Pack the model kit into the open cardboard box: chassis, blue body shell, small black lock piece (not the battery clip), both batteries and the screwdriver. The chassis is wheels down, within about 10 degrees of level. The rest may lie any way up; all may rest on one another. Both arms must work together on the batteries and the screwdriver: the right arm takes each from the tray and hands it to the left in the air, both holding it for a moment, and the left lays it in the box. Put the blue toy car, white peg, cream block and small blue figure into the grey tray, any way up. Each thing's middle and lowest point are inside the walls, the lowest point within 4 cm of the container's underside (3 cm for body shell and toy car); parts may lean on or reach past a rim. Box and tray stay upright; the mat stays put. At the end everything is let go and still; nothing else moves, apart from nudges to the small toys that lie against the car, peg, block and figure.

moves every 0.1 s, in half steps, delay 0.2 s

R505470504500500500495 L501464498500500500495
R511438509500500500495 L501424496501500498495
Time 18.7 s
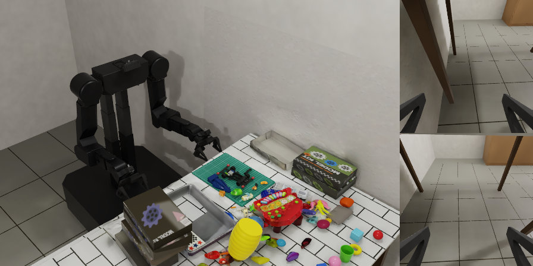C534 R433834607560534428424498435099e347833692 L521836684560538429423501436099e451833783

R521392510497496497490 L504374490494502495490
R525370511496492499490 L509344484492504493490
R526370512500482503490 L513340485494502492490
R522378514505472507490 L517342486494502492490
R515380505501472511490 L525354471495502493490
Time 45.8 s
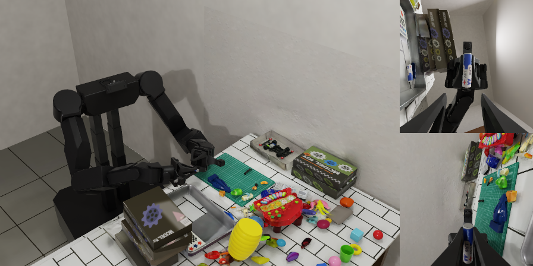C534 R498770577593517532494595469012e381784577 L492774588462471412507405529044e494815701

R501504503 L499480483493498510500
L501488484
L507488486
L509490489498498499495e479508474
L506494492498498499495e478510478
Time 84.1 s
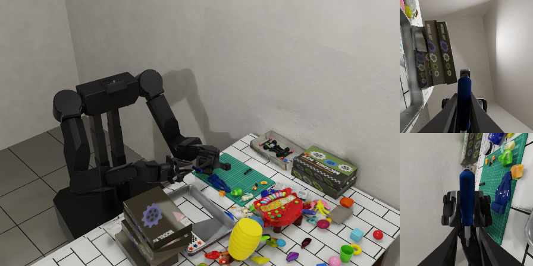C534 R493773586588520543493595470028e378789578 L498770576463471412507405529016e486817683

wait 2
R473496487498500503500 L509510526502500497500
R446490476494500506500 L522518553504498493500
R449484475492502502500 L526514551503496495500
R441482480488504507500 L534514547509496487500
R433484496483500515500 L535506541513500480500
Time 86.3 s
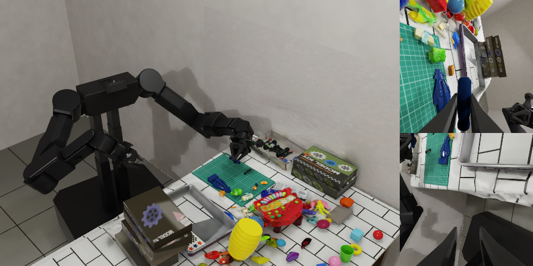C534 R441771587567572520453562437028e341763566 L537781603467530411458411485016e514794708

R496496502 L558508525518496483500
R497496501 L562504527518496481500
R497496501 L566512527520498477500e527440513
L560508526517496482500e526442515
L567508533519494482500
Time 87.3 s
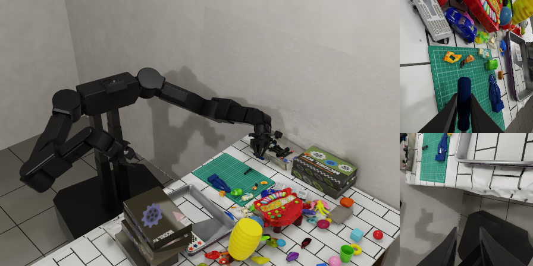C534 R437770587565574517452558434028e339760566 L566786616488565425431440459016e524772712

L565506536519494482500
L571514538522494478500
L558510529516496484500
L559506530516494484500
L567512533522496478500
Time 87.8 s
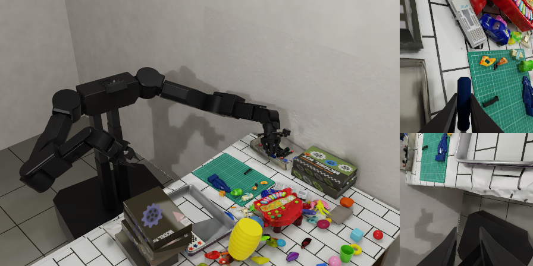C534 R437770587565574517452558434028e339760566 L581788623502577436422461450016e527763710

L557508526517496485500
L545524523514494486500
L531542511517498482500
L520548506519500486500
L512534501513500492500
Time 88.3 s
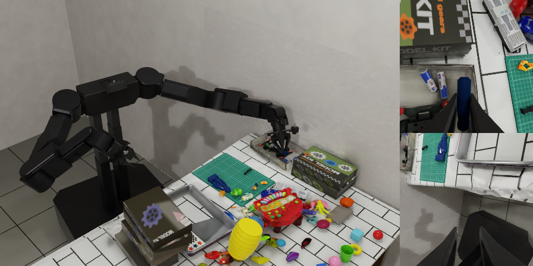C534 R437770587565574517452558434028e339760566 L596791631519584448420483443016e528757707

L503524495506500494500
L501520496506500494500
L496526495508502496500
L493526493506502494500
L490530493505502496500
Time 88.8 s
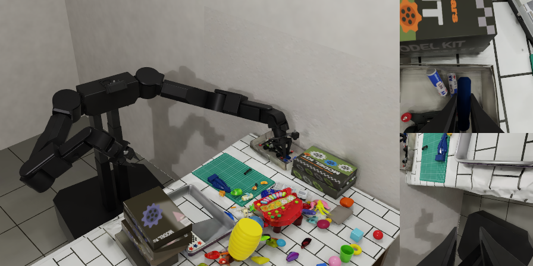C534 R437770587565574517452558434028e339760566 L599797632526585455420493441016e528757706

L489532495508504496500
L492524494508504496500
L491520492505504496500
L491520492504504498500
L488518492506504499500
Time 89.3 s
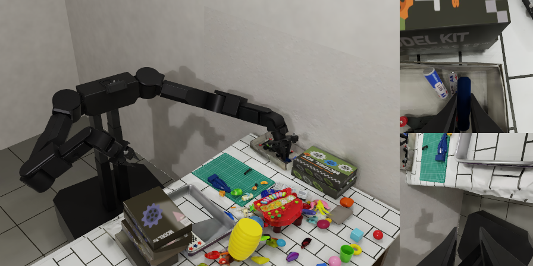C534 R437770587565574517452558434028e339760566 L599801632529586457420497440016e527758706

L490514493506504499500
L491510492503504499514
L491510492503504499513
L491510492503504499509
L491510492
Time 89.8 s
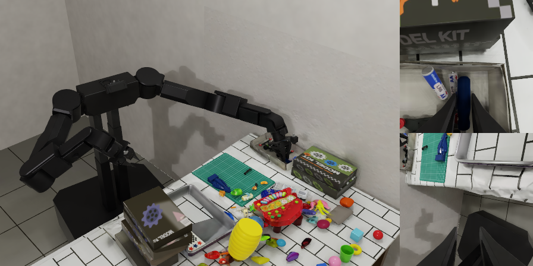C534 R437770587565574517452558434028e339760566 L599802632529586458420498440023e527759705

L493508493
L492508494
L493508496
L495508497
L498508499
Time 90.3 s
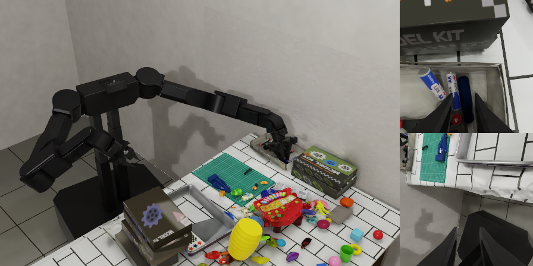C534 R437770587565574517452558434028e339760566 L599802632530586458420499440028e527759705

L498508499
L498506499
L497506498
L497506498
L497506501
L497476501
L497444501
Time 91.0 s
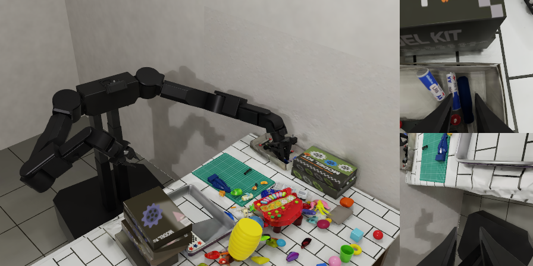C534 R437770587565574517452558434028e339760566 L599802632530586458419499441028e527759706

L481412485500512500500
L470388470497524498500
L462394460493524496495
L458426462493518496495
L451452465496518495500
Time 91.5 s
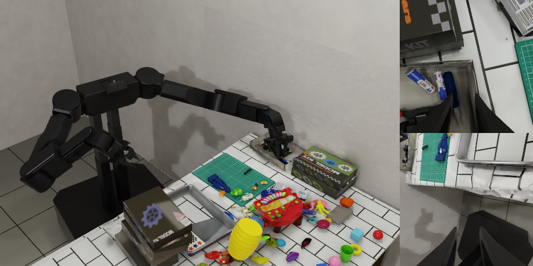C534 R437770587565574517452558434028e339760566 L591793628521589460413499451027e528756705

L449462465497520498500
L445468463498520499500
L445472463500518500500
L441472458498520499500
L443474459498520499500e501482488
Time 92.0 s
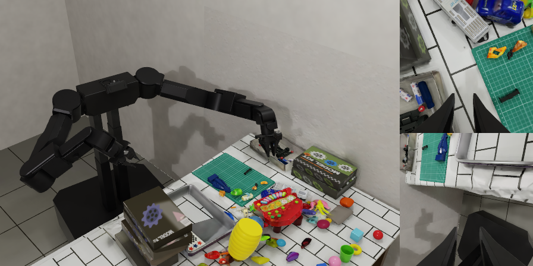C534 R437770587565574517452558434028e339760566 L579786619516589457406500465023e528756704

L445476460500520500500e502476487
L464492464502518497500
L479488457495514497500
L487504462496510499500
L501504481
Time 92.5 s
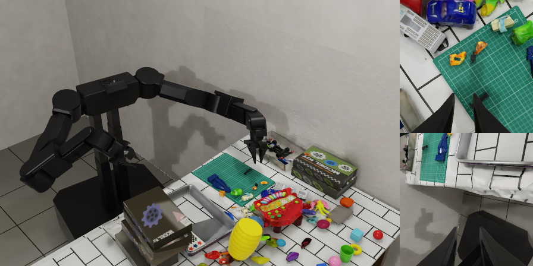C534 R437770587565574517452558434028e339760566 L562788607505590458401499485023e527755699

L518504495e502478494
L524504500e502476497
L528500505
L529486503497494498500
L521486497
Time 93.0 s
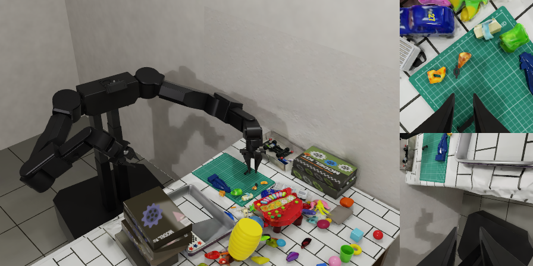C534 R437770587565574517452557434028e339760566 L558795601502591458400498491023e526755693

L521488497497496498500
L521488497497494498500
L523490501497494498500
L521488502
L521486505498494499500e502480501
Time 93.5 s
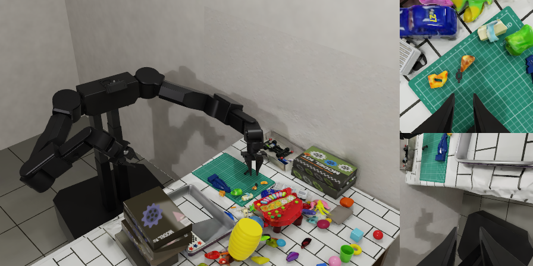C534 R437770587565574517452557434028e339760566 L559797599502590457400499491023e526755692

L520484506498494499500e502480504
L522474507497494498500
L524466507494494498500
L524466507494494498500
L524468507495494497500
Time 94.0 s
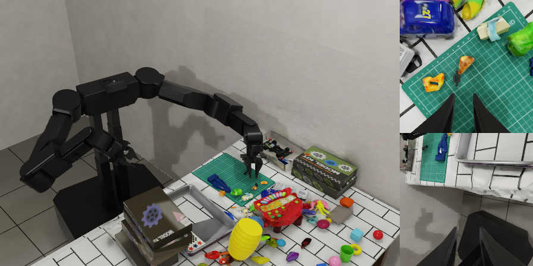C534 R437770587565574517452557434028e339760566 L558800599502591458400498491023e526755691

L518476505
L514488507
L513494509
L508496506
L503496502
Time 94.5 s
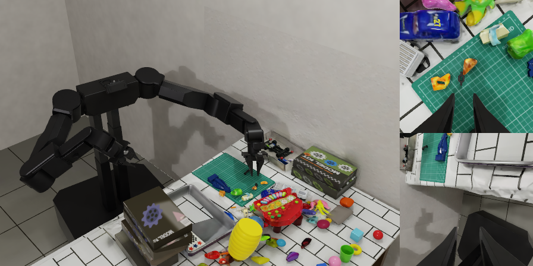C534 R437770587565574517452557434028e339760566 L560796599504590457400499490023e526754691

hold
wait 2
L500516486500502500500
L502536472500506500500
L503548473
L491554470503504502500
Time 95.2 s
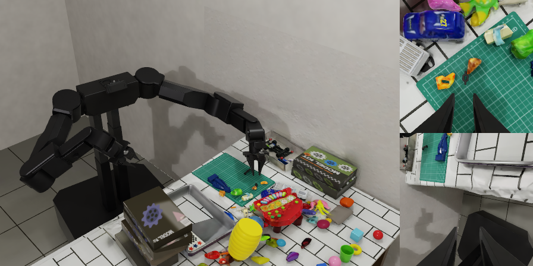C534 R437770587565574517452557434028e339760566 L562797599504589455400500490023e526753691

L491542484
L495534497
L493528500
L492528497
L491526499
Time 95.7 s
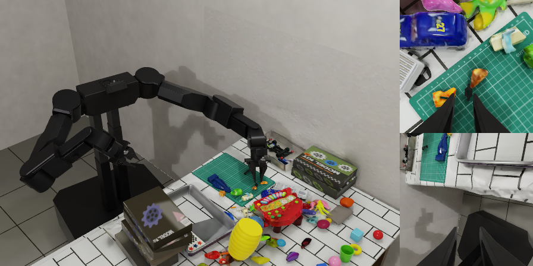C534 R437770587565574517452557434028e339760566 L563802595504589454400500491023e525754685

L489524498
L488524497
L488524497
L488524497505502503495
L486522496505502503495
L486520496503502502490
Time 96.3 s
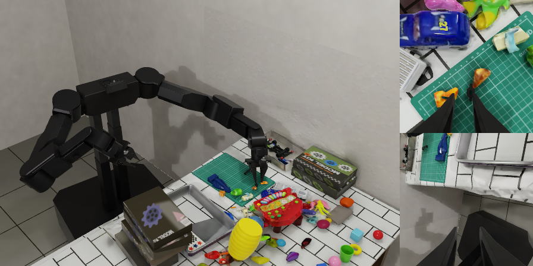C534 R437770587565574517452557434028e339760566 L564803595504589454400500491022e525754685

L486518496503502502491
L488518497503504502493
L491516499502502501495
L501510503502498501495
L499508504
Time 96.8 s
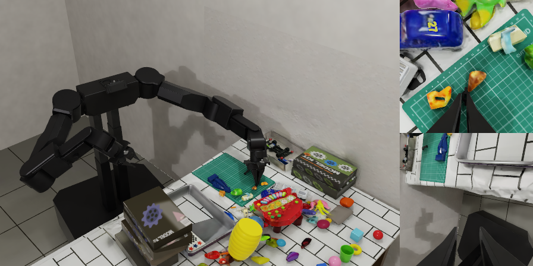C534 R437770587565574517452557434028e339760566 L562804594503589455400499493007e524755683

L498508506
L499506504
L499506504
L499506504
L499506504
L499488504
L499468504
L501442503
L506418499
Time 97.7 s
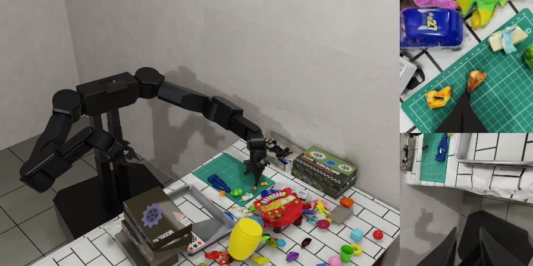C534 R437770587565574517452557434028e339760566 L562804594502590456400499492000e524755683

L506426492491502496500
L511438491489500495500
L510460499492500497500
L510464499492500497500
L512466501492498497500
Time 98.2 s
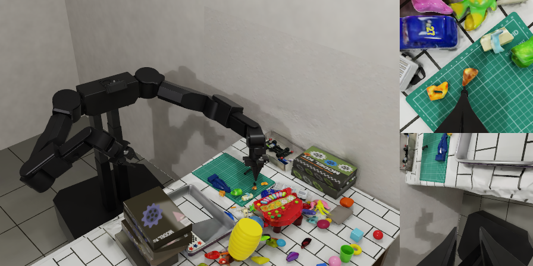C534 R437770587565574517452557434028e339760566 L560800595501591459400498493000e524753683

L512466501494498498500
L508470498494500498500
L503476495
L503492499
hold
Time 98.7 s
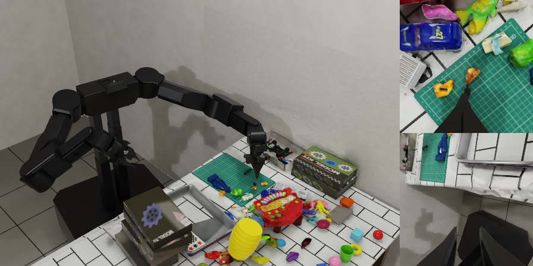C534 R437770587565574517452557434028e339760566 L561796595502590457400499493000e525751685

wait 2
L498474521500500500522
L495450543500500500522
L498456547498502496516
L493478536
L486510507
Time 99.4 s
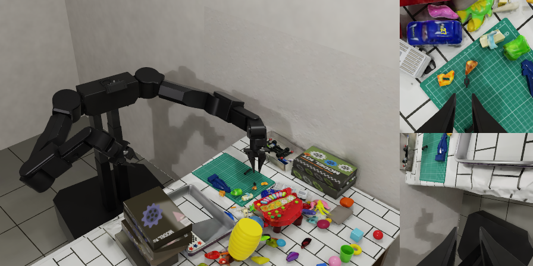C534 R437770587565574517452557434028e339760566 L562790599502590456400498492020e526751689

L487526491
L492542490
L494546491506500502500e497502483
L492544490505500503500e496500481
L494540494508500503500
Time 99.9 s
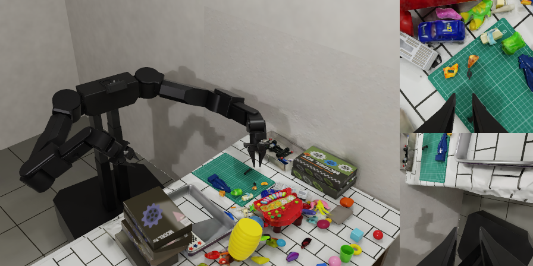C534 R437770587565574517452557434028e339760566 L562788602504588453400500493021e527750695

L498530492
L498532489
L497530491
L496526495
L496524499
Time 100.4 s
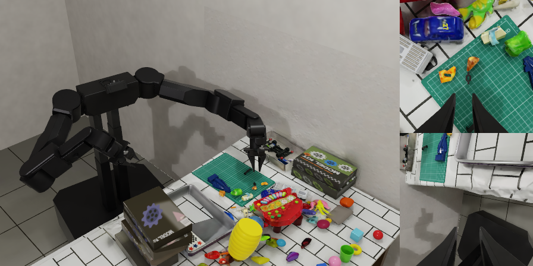C534 R437770587565574517452557434028e339760566 L562792600502589454400499492021e527750693

L496522499
L496520499
L497514498
L497510498
L500508500
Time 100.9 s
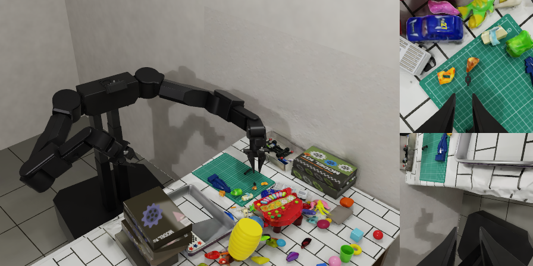C534 R437770587565574517452557434028e339760566 L561793600502589455400499492021e527750692

L499506502
L499506502
L499504502
L499504502
hold
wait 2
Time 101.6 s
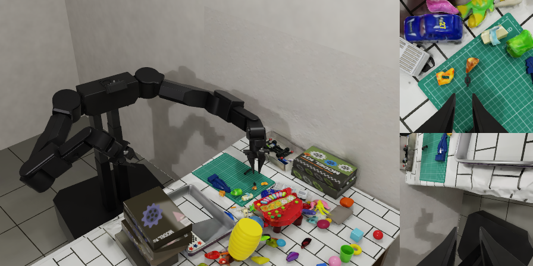C534 R437770587565574517452557434028e339760566 L561794599502590455400499492021e527751691

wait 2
L494522494500498500500
L487544487500496500500
L483558482502498501500
L482554476500500500500
L492528480
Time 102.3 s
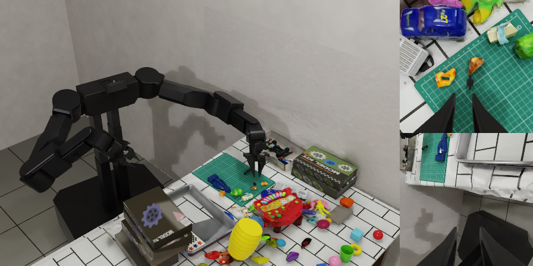C534 R437770587565574517452557434028e339760566 L562798599504589455401499489021e526752691

L502518497
L508514506
L507514504
L504514505
L504514505
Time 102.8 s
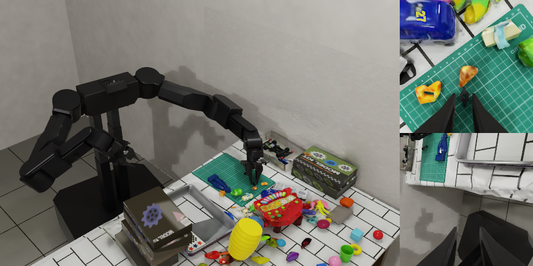C534 R437770587565574517452557434028e339760566 L559805595504589454401499490021e525755688

L503514507
L503514507
L503514507504498501495
L503514507504498501495
L502514504503498502490
L499514504503500502492
L498514503503500502494
